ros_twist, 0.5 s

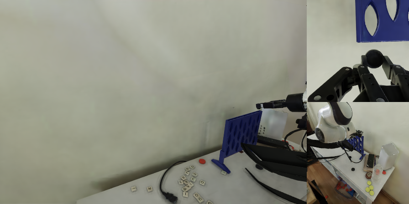R 579 -191 284, 94 11 -33, -10 99 5, 30. Camera 121 560 524, 89 -35 -29, -37 -93 -2

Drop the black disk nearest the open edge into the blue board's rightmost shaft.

twist: {linear: {x: 0.000, y: 0.000, z: -0.023}, angular: {x: 0.00, y: 0.00, z: 0.00}}
gripper: {position: 0.000}
